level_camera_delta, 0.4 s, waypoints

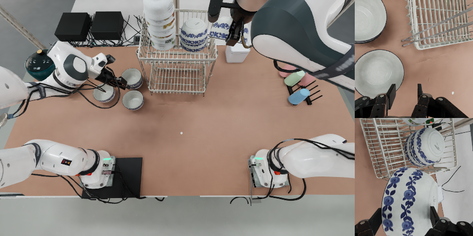R 186 347 468, 8 86 50, 22 -51 83, 77. L -319 702 464, 49 87 5, 85 -47 -22, 40. Camera 936, -1 93 36, 100 2 0

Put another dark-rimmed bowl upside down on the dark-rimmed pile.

R431535617544460494460 L410607525490496540501
